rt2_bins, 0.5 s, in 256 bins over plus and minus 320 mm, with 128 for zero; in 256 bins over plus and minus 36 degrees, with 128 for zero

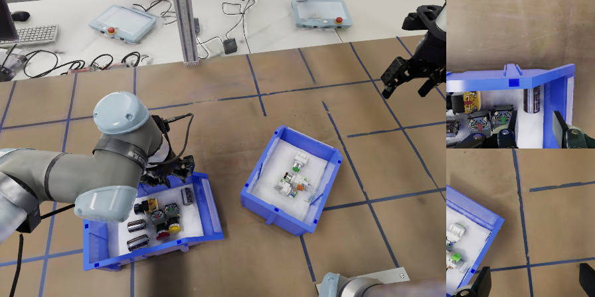R 486 -498 297, -10 2 -99, -10 -100 -1, 88. L 418 83 152, 1 -12 -99, 9 -99 12, 39. Camera 152 2 772, 48 -8 -87, -17 -99 0

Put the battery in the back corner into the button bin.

0 128 128 128 128 128 128 0 128 130 147 128 128 128 11
